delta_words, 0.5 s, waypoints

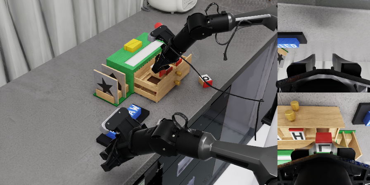R 69 683 980, -47 84 28, -55 -4 -83, 33. L -75 689 611, -61 67 43, -57 0 -82, 40. Camera 806, 0 63 78, 100 0 0

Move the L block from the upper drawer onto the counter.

R right 41 up 45 near 40 ccw 11 tipleft 9 close 33 L right 0 tipaway 0 open 1
